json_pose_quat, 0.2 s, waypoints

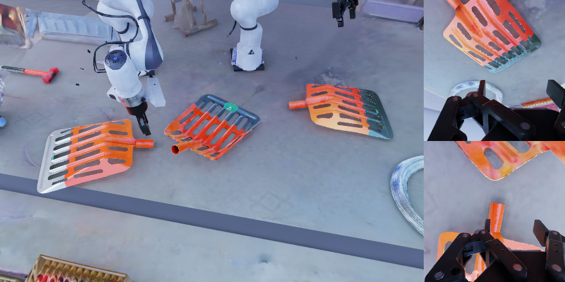R 582 -207 157, -9 9 -99, 97 24 -7, 66. L 278 636 391, 35 29 -89, -62 78 1, 88. Camera 1358 -15 1011, -63 5 -78, 8 100 0
{"right": {"position": [0.582, -0.207, 0.157], "rotation": [0.064, -0.616, -0.785, -0.007], "gripper": 0.066}, "left": {"position": [0.278, 0.636, 0.391], "rotation": [0.219, -0.320, 0.918, 0.084], "gripper": 0.088}}

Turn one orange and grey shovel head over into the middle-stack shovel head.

{"right": {"position": [0.571, -0.224, 0.145], "rotation": [0.025, -0.642, -0.766, 0.001]}, "left": {"rotation": [0.220, -0.320, 0.918, 0.084]}}
